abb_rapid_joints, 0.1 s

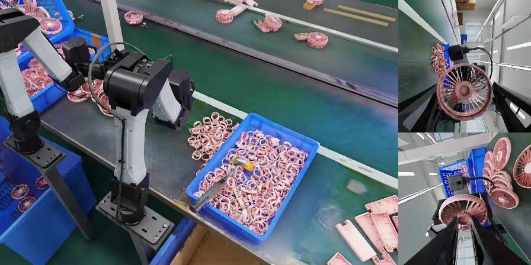R joints 10 109 37 71 -78 100, 314 13 166, 3 100 0, -18 0 -98, 25. L joints -3 100 25 74 69 -91, 314 37 169, 31 -95 0, 2 1 100, 97. Camera -215 -559 775, 55 36 -75, 55 -84 0
T_ROB_R: MoveAbsJ [10.1,108.5,37.0,71.0,-78.0,100.0], vmax, fine, tool0;
T_ROB_R: g_MoveTo 25.5;
T_ROB_L: MoveAbsJ [-3.1,99.7,25.3,74.0,68.8,-90.6], vmax, fine, tool0;
T_ROB_L: g_MoveTo 97.4;

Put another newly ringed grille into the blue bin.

T_ROB_R: g_MoveTo 14.2;
T_ROB_L: MoveAbsJ [-2.3,99.9,25.6,73.8,71.7,-90.5], vmax, fine, tool0;
T_ROB_L: g_MoveTo 98.2;
